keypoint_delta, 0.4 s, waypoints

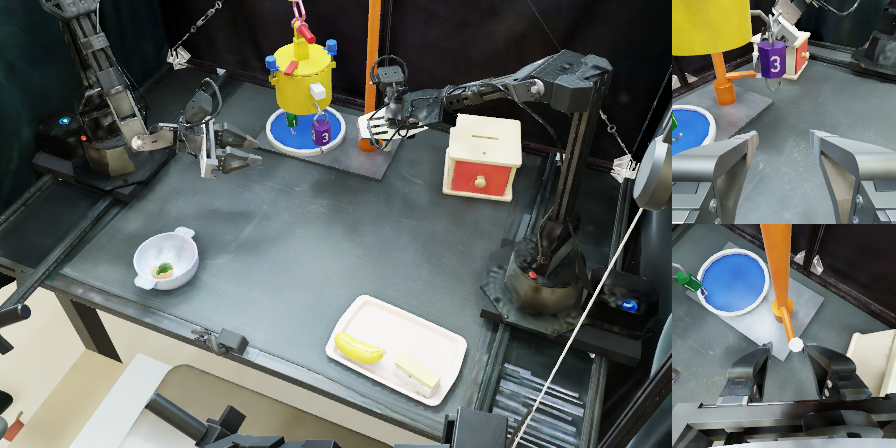R 102 845 1035, -17 77 61, 97 2 24, 42. L -162 796 929, 95 25 17, 18 -2 -98, 43. Camera 948, 0 74 68, 100 0 0

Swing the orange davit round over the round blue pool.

R444499495550499524544497489 L500500499501501497499500506
